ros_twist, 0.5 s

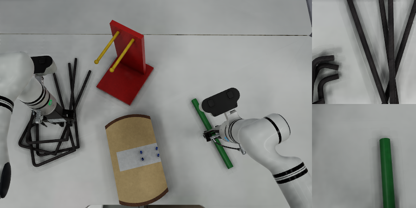R 373 -182 30, 25 11 -96, 41 -91 1, 32. L 394 261 55, -5 -7 -100, 4 -100 7, 19. Camera 156 -1 864, 34 -1 -94, 0 -100 1

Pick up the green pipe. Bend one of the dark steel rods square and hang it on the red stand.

right_twist: {linear: {x: 0.005, y: 0.004, z: -0.022}, angular: {x: 0.00, y: 0.00, z: 0.00}}
right_gripper: {position: 0.032}
left_twist: {linear: {x: 0.000, y: -0.002, z: -0.021}, angular: {x: 0.00, y: 0.00, z: 0.00}}
left_gripper: {position: 0.019}
